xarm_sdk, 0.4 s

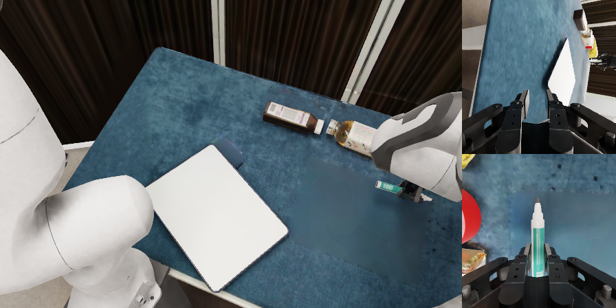R 405 -280 70, 0 0 -100, -100 -3 0, 16. L 182 489 102, 26 -81 -53, 16 -51 85, 23. Camera -74 -31 874, 46 17 -87, 35 -94 0
right.set_servo_cartesian([405.2, -280.0, 69.9, 179.9, 0.2, -88.1])
right.set_gripper_position(162)
left.set_servo_cartesian([182.1, 489.4, 101.7, 122.0, -0.3, 17.8])
left.set_gripper_position(227)

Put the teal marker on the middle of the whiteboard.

right.set_servo_cartesian([392.2, -231.8, 70.8, 180.0, 0.2, -88.1])
right.set_gripper_position(0)
left.set_servo_cartesian([182.4, 489.3, 101.5, 122.0, -0.3, 17.8])
left.set_gripper_position(224)
